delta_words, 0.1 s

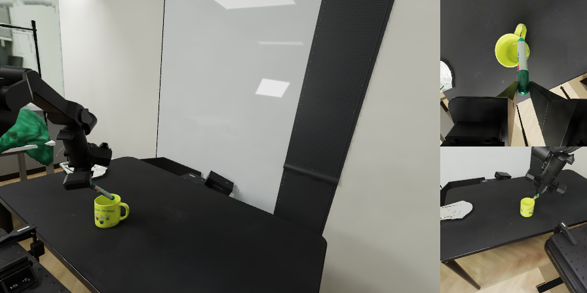R -384 352 637, 0 95 33, 35 30 -88, 14. Camera 553, 4 27 96, 99 -13 0

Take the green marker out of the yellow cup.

R right 9 up 1 near 10 tipaway 1 ccw 1 tipright 1 close 6
